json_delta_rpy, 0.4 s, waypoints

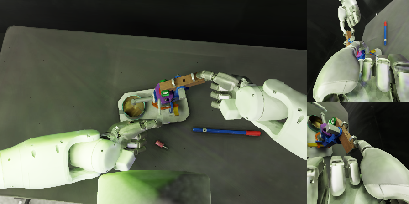R 489 -129 233, 33 89 -31, -5 34 94, 25, tips -50 -74 198, -48 -108 198, -29 -74 101, -9 -77 96, 10 -85 87. L 369 -14 190, 21 -98 -7, 14 10 -98, 14, tips -41 85 192, -42 107 192, -23 80 98, -2 81 92, 15 86 84. Camera 175 2 1053, 28 0 -96, 0 -100 0

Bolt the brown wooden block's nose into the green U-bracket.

{"right": {"position": {"x": 0.0, "y": 0.0, "z": -0.1}, "grip": 0.00, "thumb": {"thumb_x": -0.1, "thumb_y": 0.3, "thumb_z": 0.1}, "index": {"index_x": 0.1, "index_y": 0.3, "index_z": -0.1}, "middle": {"middle_x": 0.1, "middle_y": 0.2, "middle_z": 0.2}, "ring": {"ring_x": 0.0, "ring_y": -0.1, "ring_z": -0.1}}, "left": {"position": {"x": 11.7, "y": -32.1, "z": 5.9}, "rotation": {"roll": -4.3, "pitch": 7.9, "yaw": 8.1}, "grip": 0.00, "middle": {"middle_x": 0.1, "middle_y": -0.1, "middle_z": 0.2}}}
